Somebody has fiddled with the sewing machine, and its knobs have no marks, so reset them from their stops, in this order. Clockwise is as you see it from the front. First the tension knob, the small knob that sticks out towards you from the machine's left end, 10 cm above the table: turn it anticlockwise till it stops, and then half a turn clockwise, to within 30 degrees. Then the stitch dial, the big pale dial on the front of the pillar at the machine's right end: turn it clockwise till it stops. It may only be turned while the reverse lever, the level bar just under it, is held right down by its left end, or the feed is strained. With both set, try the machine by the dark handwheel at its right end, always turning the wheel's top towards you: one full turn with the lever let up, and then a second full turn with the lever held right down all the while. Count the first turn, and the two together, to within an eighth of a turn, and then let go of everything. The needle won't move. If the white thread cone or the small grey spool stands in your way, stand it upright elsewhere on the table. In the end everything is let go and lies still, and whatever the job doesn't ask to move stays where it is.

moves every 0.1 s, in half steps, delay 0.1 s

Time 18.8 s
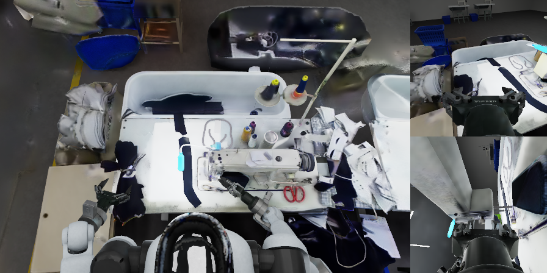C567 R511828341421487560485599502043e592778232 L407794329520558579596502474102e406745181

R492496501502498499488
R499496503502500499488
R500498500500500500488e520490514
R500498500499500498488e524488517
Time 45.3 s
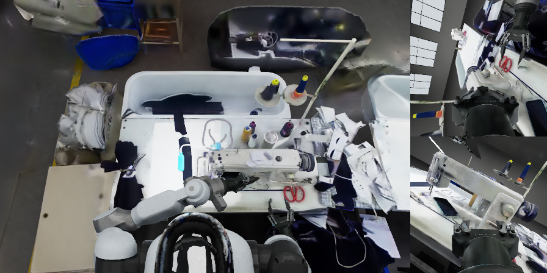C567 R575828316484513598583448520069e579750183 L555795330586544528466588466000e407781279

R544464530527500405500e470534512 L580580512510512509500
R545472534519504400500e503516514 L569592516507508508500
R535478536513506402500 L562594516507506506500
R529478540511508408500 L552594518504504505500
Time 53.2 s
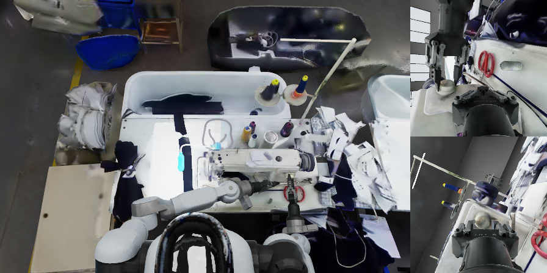C567 R592819340501497600533594502044e582763196 L585841336586545523459589479000e436783291

R500500500500498577500 L494514496
R498500501500498577500 L494514496
R498500501498500578500e477508496 L492514497
R498500501498500578500e483506496 L492514497
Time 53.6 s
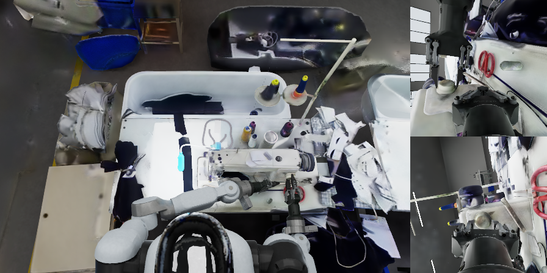C567 R592819340502498600474597502045e580764195 L585841336586545523459589479000e436783291

R500500500500500560500 L494514496
R502502499500500543504 L492514497
R502500499501500523500 L492514497
Re514494503 L494514496
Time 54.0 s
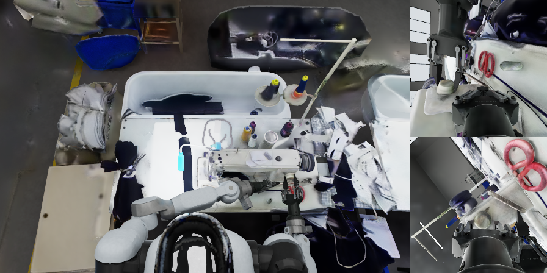C567 R592819341503499600438579502047e579765195 L585841336586545523459589479000e436783291

Re514494503 L494514496
L492514497
L492514497
L492514497
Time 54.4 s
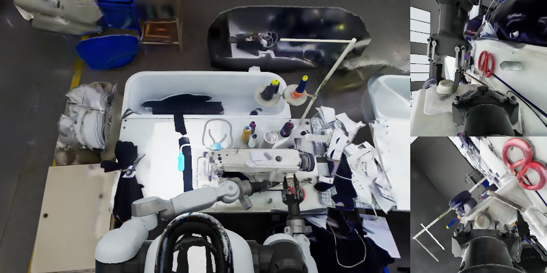C567 R592819341502499600437578502048e580764195 L585841336586545523459589479000e436783291

L492514497
L494514496
L494514496
L492514497
L492514497
L494514496
L492514497
R500500500499500498525 L492514497
R500500500499500498525 L494514496
R501502474499500466519 L492514497
R501504448500500434506e505472474 L492514497
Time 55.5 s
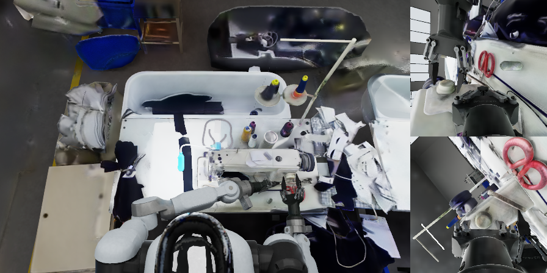C567 R592819340502499600441581503069e581763195 L585841336586545523459589479000e436783291

R509506445500500418500e506470476 L494504496
R508506456498498408500 L494496496e491492514
R521502470500500406500 L494486496e488490518
R520500479500498406500 L496478500
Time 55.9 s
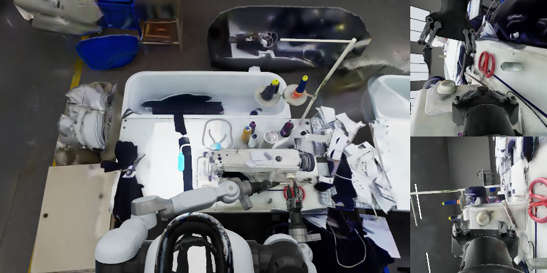C567 R593818331500497600501600503072e581759191 L585840336586546523458588479000e436782292

R521498488501498403500 L496474500
R522498491501498403500e499496496 L496474500
R524500495500498406500e499498496 L496478500
R529498497501500405500 L496480501
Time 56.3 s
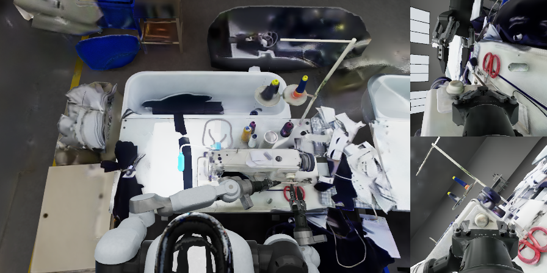C567 R596817329495497600568573505072e583757190 L585835335586547522458588479000e434781294

R527498502501498405530 L497482503
R530496505503498404530 L495488504e493490516
R531494507505500403521e449532501 L494496502e493490516
R534494510506500405506e423548502 L496498501
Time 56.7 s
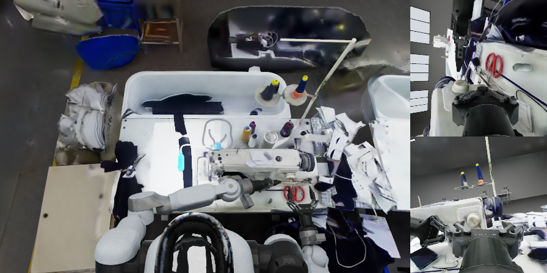C567 R599817329491500600599509509099e583757190 L585832335586546522458588479000e433780296

R543488517508504405500
R543484522510502404500 L496502501
R536482527512500405500 L496502501
R537486533514502404500
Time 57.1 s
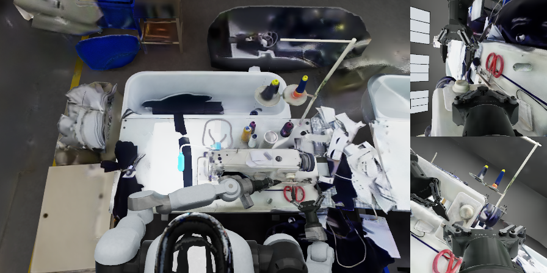C567 R605816333490502600580441509101e572766193 L584832335586546523458588479000e433780297

R533486541510496399500
R532486550507494396500e528518534 Le498492512
R532482560491492407500e570484513 Le499492513
R517482564474488422500
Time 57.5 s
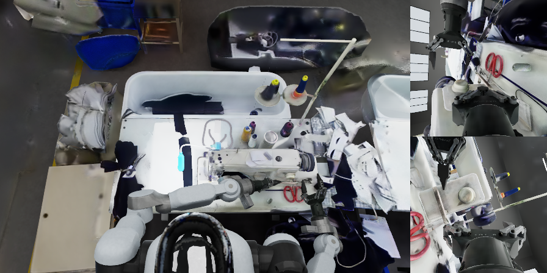C567 R612815341490506599525404508101e574770199 L584832335585547523458588478000e433779297

R496478555462488459500
R492484544455494490500e574462508
R490486540454496497500e583462521
R486496536451496496500
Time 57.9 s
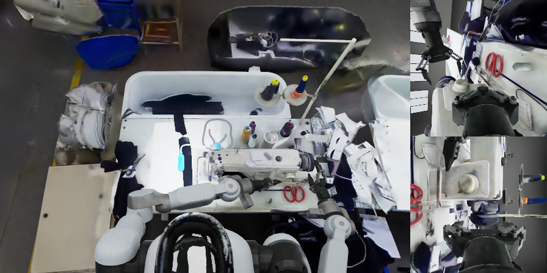C567 R613815351489539591500408539101e589763201 L584832335586547523458588479000e432779298

R490500530452498497500
R490500530454496499500
R494506524461496498500 Le499492513
R497508519467498498500 Le499492513
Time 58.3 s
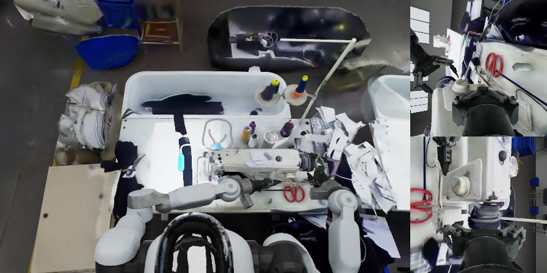C567 R612817355488569571499428570101e605759212 L584832335586547523458588478000e432779298

R500512511473500498500
R501510508480498499500
R501508504489500500500
R505504502
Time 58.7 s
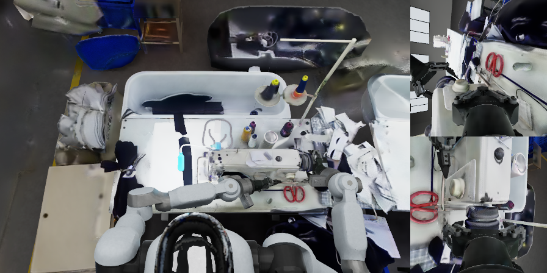C567 R611819357488581557498442581101e614756223 L584832335586547523458588479000e432778299

R502504499
hold
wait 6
R502502499500500500495
R504506500500500500495
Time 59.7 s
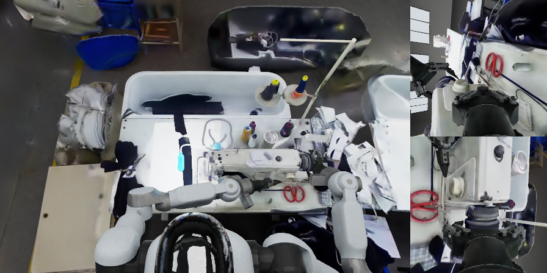C567 R612819357489582557499443582101e614755224 L584832335586547523458588479000e432778300

R504504500500500500492
R500502500500498500492
R498498501502498499492
R500498500502500499492
